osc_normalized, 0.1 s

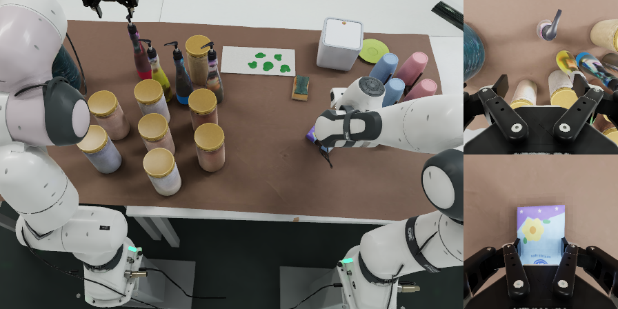R 407 -274 19, 10 13 -99, 78 -63 0, 56. L 614 396 330, 2 1 -100, 6 -100 -1, 87. Camera -196 18 1077, 44 2 -90, 5 -100 0

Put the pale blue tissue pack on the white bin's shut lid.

[0.046, 0.005, 0.083, 0.000, 0.002, -0.016, 0.19, 0.000, 0.000, 0.000, 0.000, 0.000, 0.000, -1.00]
